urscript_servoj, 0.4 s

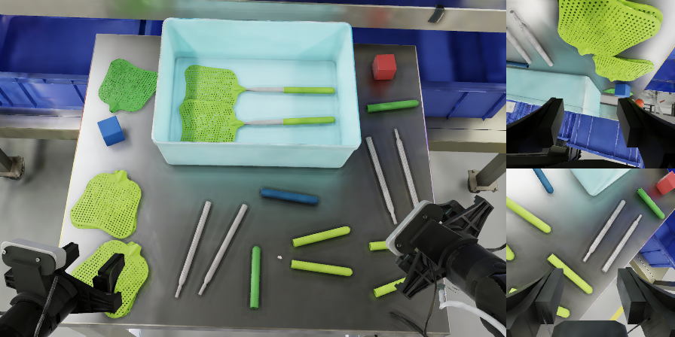R joints 9 56 -36 5 36 -47, 263 -246 112, 60 14 -79, 67 -63 39, 52. L joints -28 36 -15 14 21 -30, 212 211 94, 74 -30 -61, 23 95 -19, 58. Camera 16 9 842, 41 -2 -91, 2 -100 3
servoj([0.1599, 0.9810, -0.6206, 0.0862, 0.6201, -0.8259]) # right
rq_move(99) # right
servoj([-0.4855, 0.6335, -0.2691, 0.2495, 0.3677, -0.5315]) # left
rq_move(81) # left

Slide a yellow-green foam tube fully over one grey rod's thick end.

servoj([0.2366, 1.2078, -0.8054, 0.1371, 0.7906, -1.0711]) # right
rq_move(125) # right
servoj([-0.6927, 0.8622, -0.4035, 0.4680, 0.4704, -0.8591]) # left
rq_move(114) # left
